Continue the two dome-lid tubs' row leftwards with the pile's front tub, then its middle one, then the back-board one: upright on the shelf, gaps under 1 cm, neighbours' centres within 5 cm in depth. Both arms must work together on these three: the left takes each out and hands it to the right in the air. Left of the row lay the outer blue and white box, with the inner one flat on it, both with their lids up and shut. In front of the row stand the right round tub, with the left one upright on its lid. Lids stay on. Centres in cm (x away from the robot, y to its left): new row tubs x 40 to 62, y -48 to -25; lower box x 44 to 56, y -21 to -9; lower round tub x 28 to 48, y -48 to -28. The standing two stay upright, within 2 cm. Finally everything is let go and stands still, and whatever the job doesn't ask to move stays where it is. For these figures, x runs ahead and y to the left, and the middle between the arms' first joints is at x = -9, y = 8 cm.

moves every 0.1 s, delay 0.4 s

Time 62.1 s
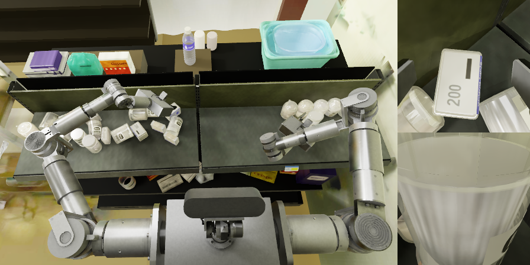C563 R625744389571524566568499427078e632680354 L459746412543577547575499434062e358690337

R476494481e471499505 L505518504
R481496486e475495504 L506515505e508497506
R486496491 L506515505e509494506
R494498496 L503509504
R498500499 L502506502
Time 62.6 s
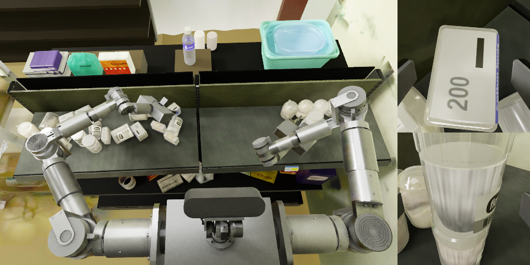C563 R616742380571525566568500426078e622678356 L460758414544576548574500433062e358693337

Re495494500 L501503501
Re495494500
hold
hold
hold
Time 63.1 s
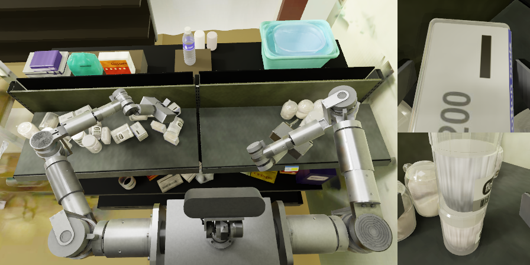C563 R613740378571525566568499427078e616678357 L461763416544576548574500433062e360692339

L500500500500500500495
L500500500499500500495
L500500500499500500489
L500500501500500500489
L500500501500500500489e500504500
L500500500500500500489
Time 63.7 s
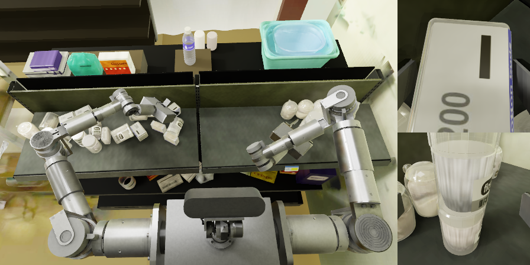C563 R613740378571524566568499427078e615677357 L461763416543576548574500433059e360692339

L501500500500500500495
L500500500500500500495
L500493500500500500495
L500487500500500500505
L500473501
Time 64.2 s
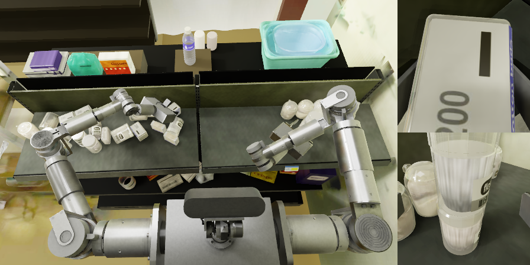C563 R613740378571524566568499427078e615677357 L461763416543576548574499433051e361692339

L499462501
L504457501
L508459499
L525475493e515489508
L540489487e526492514
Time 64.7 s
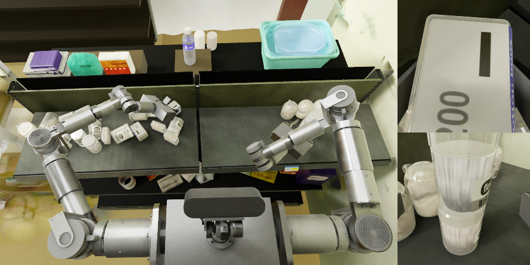C563 R613740378571524566568499427078e615676357 L462753416544576547574499433051e362686340

L555501481
L562507481
L565510483
L566510485
L566510487
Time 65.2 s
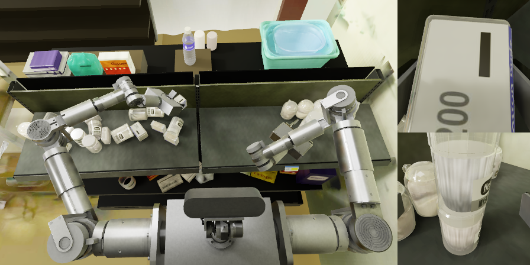C563 R613740378571524566568499427078e615676357 L474743412544576548575499434051e369678343

L567510488500503500500
L566510488
L565511488
L564511490
L562510491
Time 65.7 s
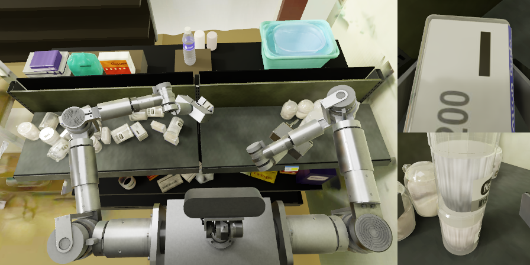C563 R613740378571524566568499427078e615676357 L506747406544576548574499433051e396675352

L557509495
L555510498e555520489
L547512499e548521487
L541513497
L525515498
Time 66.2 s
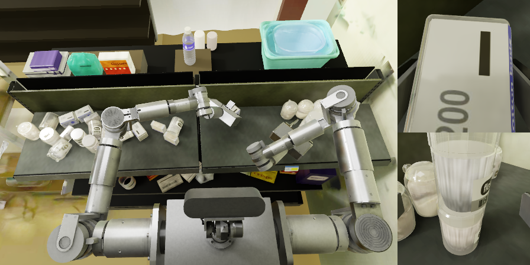C563 R613740378571524566568499427078e615676357 L537752404544576547574499432051e426679352

L513518497
L505516498
L502512498
L501508498
L500505499
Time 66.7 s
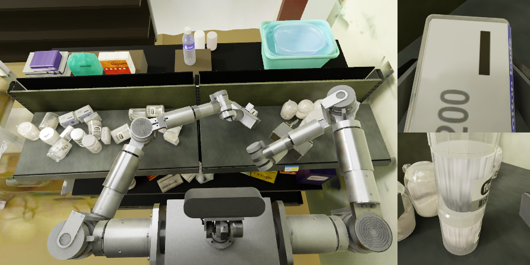C563 R613740378571524566568499427078e615676357 L557759404545576547573498432051e447687347

L500502500
hold
hold
hold
L500501500500500500509
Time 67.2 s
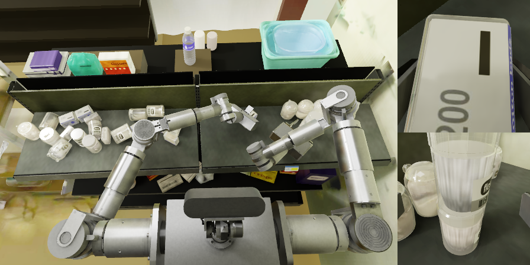C563 R613740378571524566568499427078e615676357 L557763404545577546573499432051e448689347

hold
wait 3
L500500500500500500518
L500500500500500500518
L500500500500500500505
hold
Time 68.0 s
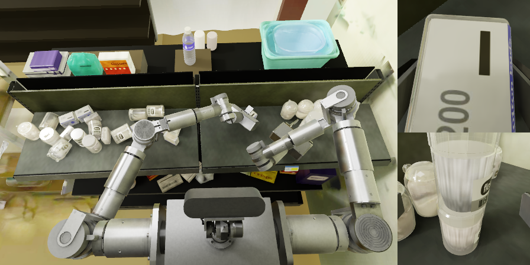C563 R613740378571524566568499427078e615676357 L557763404545577546573499432051e448690347

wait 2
L499498499
L497495497
L493487492
L488480489
L483474488
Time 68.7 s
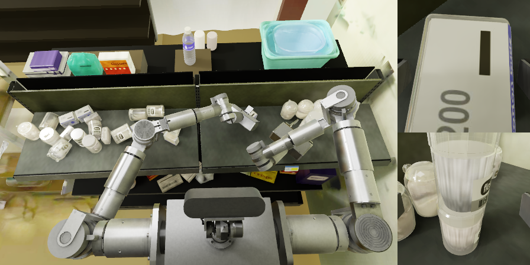C563 R613740378571524566568499427078e615676357 L557763404545577546573499432069e447688347

L479472487501499500500
L467477489501493500500
L456482490501488500500
L445487492502484500500
L437491494502481500500
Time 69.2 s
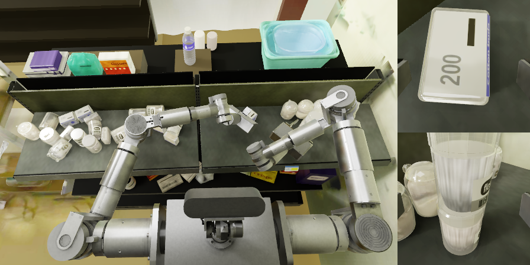C563 R613740378571524566568499427078e615676357 L552755398544577546573499432069e441681349

L435493494502481500495
L435493493502480500495e472489502
L436493493502480500500e474494502
L436495491501480500500
L436495492501480500500
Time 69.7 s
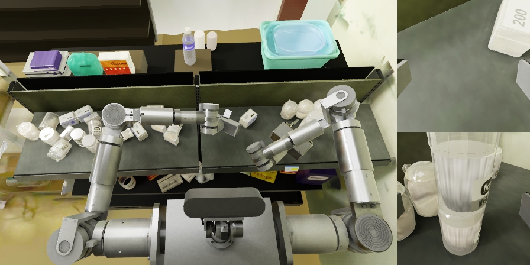C563 R613740378571524566568499427078e615676357 L526749392530576558590498456068e427668351

L436494492501480500500
L435494492501480501500
L437494492502480501500
L437495492502480500500
L435495492501480500500e470504499
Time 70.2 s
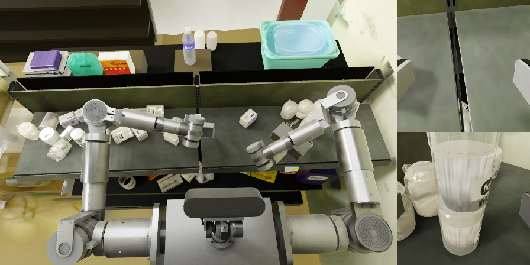C563 R613740378571524566568499427078e615676357 L491746387505574567600499494065e414663351

L434495492501479500500e468506499
L436496491501479500500
L438496492501480501500
L440496492501481501500
L457497494500487500500
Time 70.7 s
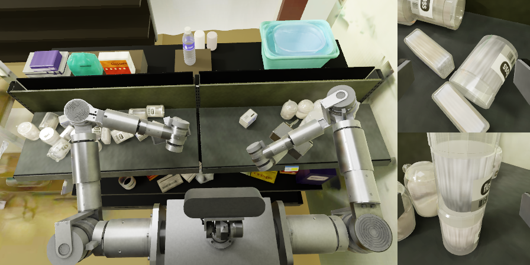C563 R613740378571524566568499427078e615676357 L456743383478572566595500532065e401661350

L471498496500491500500e480508497
L486499499500495500500e490508499
L497501499
hold
hold
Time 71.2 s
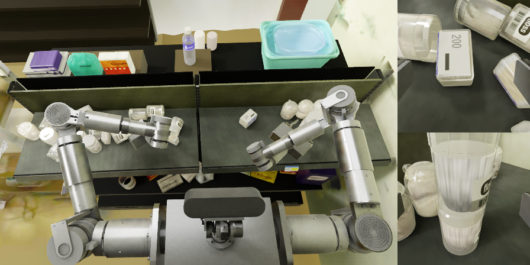C563 R613740378571524566568499427078e615676357 L429741378458571556580500560065e388662348

hold
L500506501
L500511502
L501521502
L501529502500501500500
L500531500
L499531499
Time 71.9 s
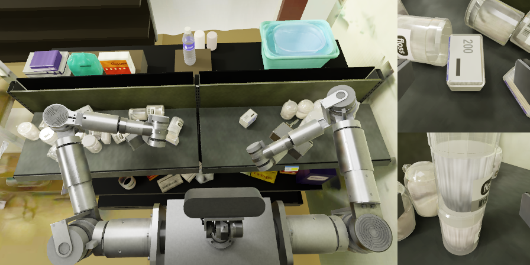C563 R613740378571524566568499427078e615676357 L426742378456571555578500562065e386665348

L498528500e499526504
L497524502e497524503
L495521503
L494516505
L494514506
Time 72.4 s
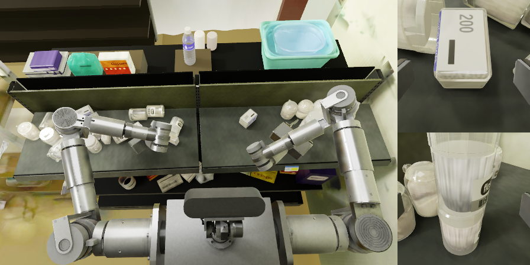C563 R613740378571524566568499427078e615676357 L426758379457571556579499562065e387674350

L495513506
L496510504
L497507502
L498503501
hold
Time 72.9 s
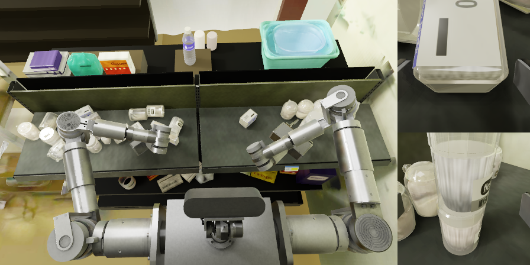C563 R613740378571524566568499427078e615676357 L424766382457571556579499562065e385681350

hold
hold
hold
L500500500500500500495
L500500500500500500495
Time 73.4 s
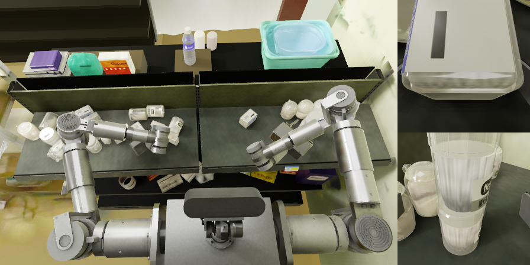C563 R613740378571524566568499427078e615676357 L423767383457571555578499562065e385682350

L500500500500500500489
L500500500500500500489
L500500500500500500489
L500500500500500500489
L500500500500500500489
L500500500500500500495
L500500500500500500495
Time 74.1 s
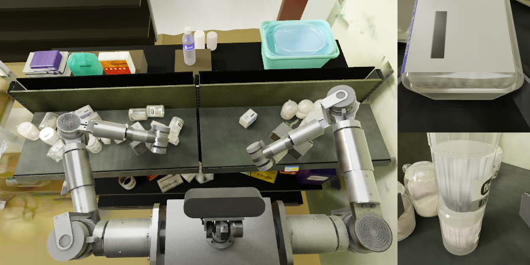C563 R613740378571524566568499427078e615676357 L423767383457571555578499562051e385682350

L500494500500500500495
L500487500500500500505
L500473501
L501462501
L511461503501505500500
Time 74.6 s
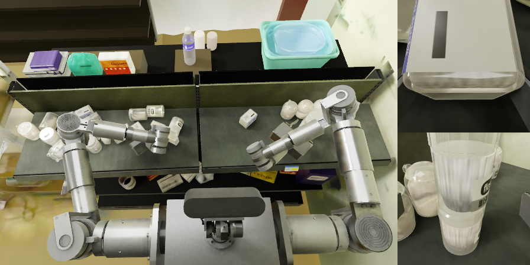C563 R613740378571524566568499427078e615676357 L423767383457571555578499562051e384682350

L521466504501509500500
L540479506501517500500e510491501
L555489508501524499500e515498504
L562496505500526499500
L564496506500527500500
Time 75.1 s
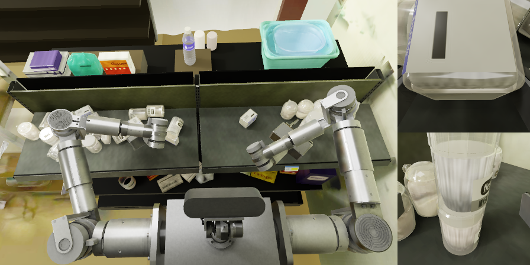C563 R613740378571524566568499427078e615676357 L427751383460571558582500557051e384673349

L565497506500527500500
L564497506500526500500
L564498506500525500500e512507504
L564498507501525499500e511510504
L564500505500523499500
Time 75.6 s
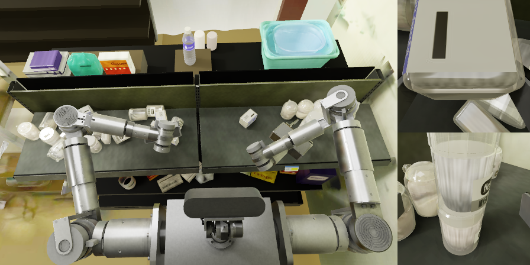C563 R613740378571524566568499427078e615676357 L459748387492571570599500512051e391670350

L562499506500522500500
L564499506500520500500
L563499506500518500500
L563499505500517500500
L561499506500515499500e531510502
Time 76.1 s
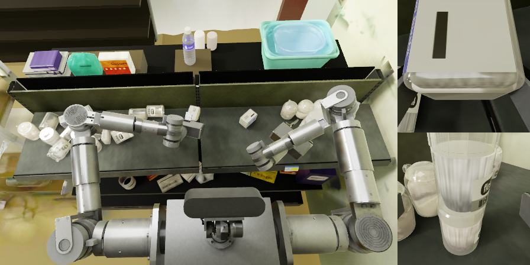C563 R613740378571524566568499427078e615676357 L493746392525570567594500465051e399672352

L556500505500510499500e536511501
L552502504499507500500
L552501503499506500500
L551501504500505500500
L547504502500505500500
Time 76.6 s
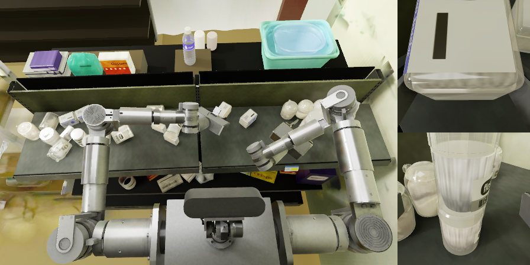C563 R613740378571524566568499427078e615676357 L522746396542570558581500441051e412674353

L540507501500504500500
L525512499
L513516498
L505515499
L501512499
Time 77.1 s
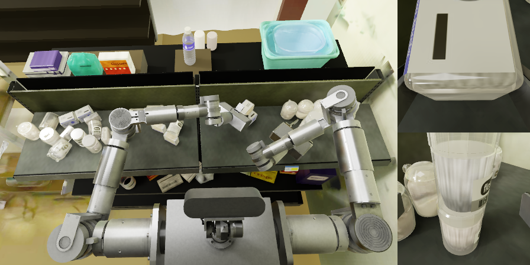C563 R613740378571524566568499427078e615676357 L547746399548570553574500433051e431679352

L500508499
L500505499
L500502500
hold
hold
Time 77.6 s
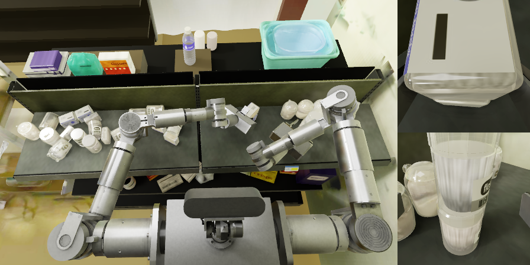C563 R613740378571524566568499427078e615676357 L552752399548571552573500432051e437683351

hold
L500500499500500500509
hold
hold
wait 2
L501500500500500500518
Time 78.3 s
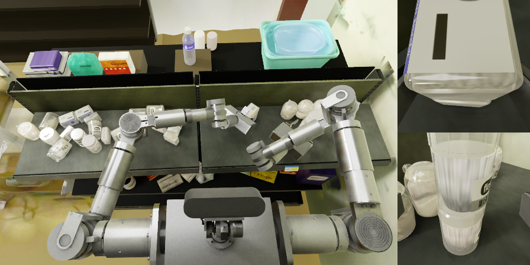C563 R613740378571524566568499427078e615676357 L552753399548570552573500432051e437683351

L500500500500500500518
L500500500500500500505
hold
hold
hold
L499499499
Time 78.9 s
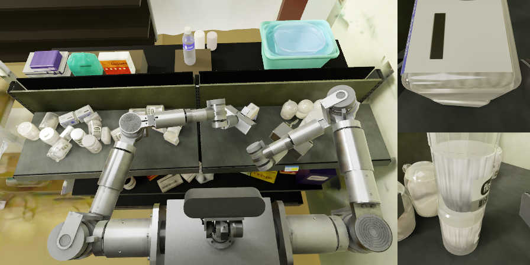C563 R613740378571524566568499427078e615676357 L552753399548570552573500432069e437683351

L498497498
L493489492
L488483488
L485477486
L483474485
L479474486500500500505
L476475488500500500505
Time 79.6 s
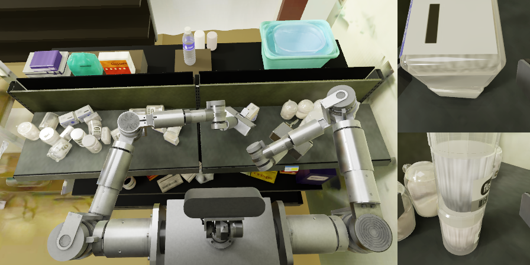C563 R613740378571524566568499427078e615676357 L550750395548571551573499432069e434680351

L474477490501500500507
L474479492501500500505
L480485496
L487489498
L494494499
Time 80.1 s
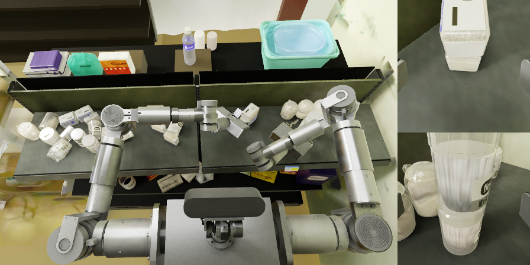C563 R613740378571524566568499427078e615676357 L539738387548571551573500432077e424672352

L498498500
hold
hold
hold
hold
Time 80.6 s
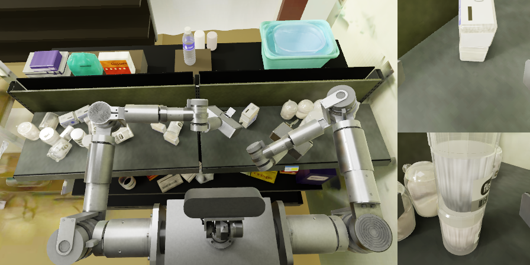C563 R613740378571524566568499427078e615676357 L533734386548571552573500432078e418668352

hold
hold
hold
hold
hold
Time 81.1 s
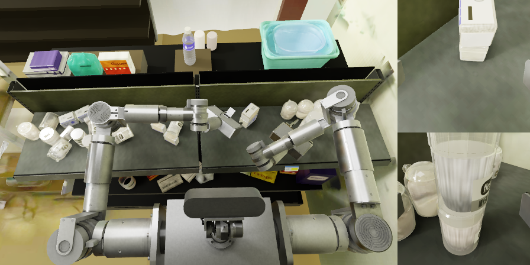C563 R613740378571524566568499427078e615676357 L533734386548571552573500432078e418668352

hold
hold
hold
hold
hold
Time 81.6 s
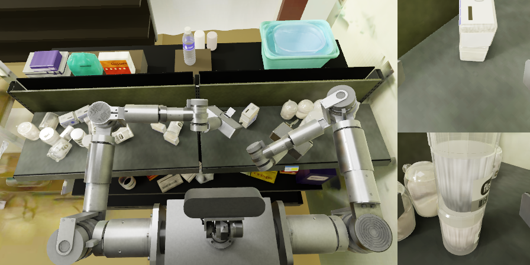C563 R613740378571524566568499427078e615676357 L533734386548571552573500432078e418668352

done
